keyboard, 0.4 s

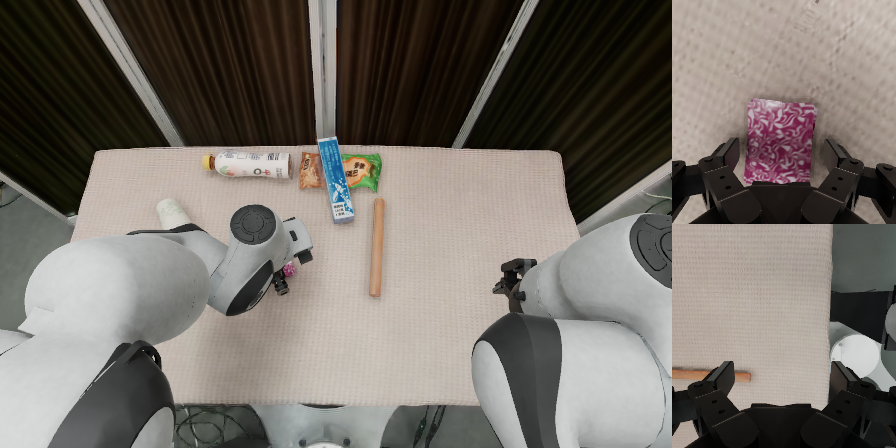R 253 606 102, 0 100 2, -5 2 -100, 85. L -131 900 270, -4 100 8, 42 9 -90, 76. Camera 914, 1 92 39, 100 -1 0

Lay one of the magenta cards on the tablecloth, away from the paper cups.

L> w1
